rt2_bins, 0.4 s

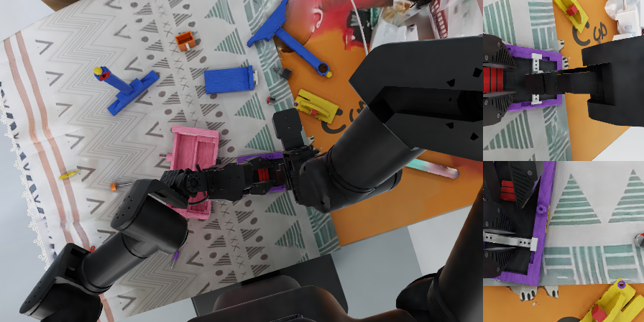R 203 -170 25, -3 -1 -100, -4 -100 1, 20. L 214 -112 28, -13 -70 -71, -98 18 0, 31. Camera 271 -55 808, -1 -1 -100, -31 -95 1

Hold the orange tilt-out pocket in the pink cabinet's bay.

0 129 128 143 128 128 128 210 128 128 128 128 128 128 255
